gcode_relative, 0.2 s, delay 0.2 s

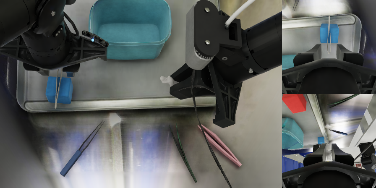R 253 -78 142, -1 65 -76, -99 9 9, 11. L 324 110 62, 10 0 -100, 6 100 1, 31. Camera -4 2 713, 39 -3 -92, -3 -100 3

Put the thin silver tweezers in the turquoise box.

T1 G91 G1 X0.0 Y0.0 Z0.0 A0.0 B0.0 C0.0 S4.0
T2 G91 G1 X0.0 Y0.0 Z0.0 A-0.2 B0.0 C-0.1 S31.9
